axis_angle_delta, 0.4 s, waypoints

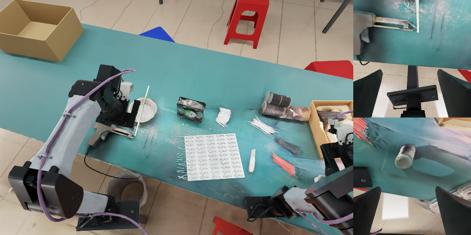R 96 -512 134, 9 -8 -99, 8 -99 8, 86. L 286 251 176, 26 -6 -96, -24 -97 0, 86. Camera -48 47 815, 49 0 -87, -3 -100 -2

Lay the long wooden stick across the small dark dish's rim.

done
